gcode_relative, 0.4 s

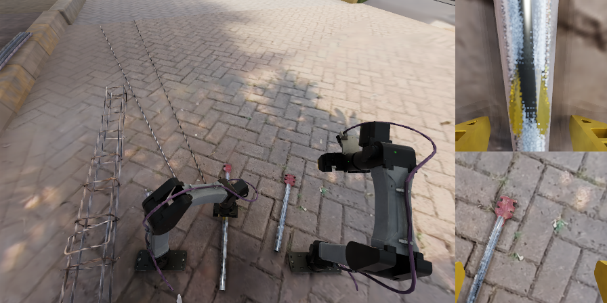R 274 -358 304, 50 -2 -86, -1 -100 2, 93. L 189 54 4, -1 1 -100, -3 -100 -1, 55. Camera -114 43 853, 63 0 -78, 1 -100 0

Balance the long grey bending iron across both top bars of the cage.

T2 G91 G1 X0.1 Y-0.3 Z-0.1 A-0.1 B0.0 C-0.2 S12.8
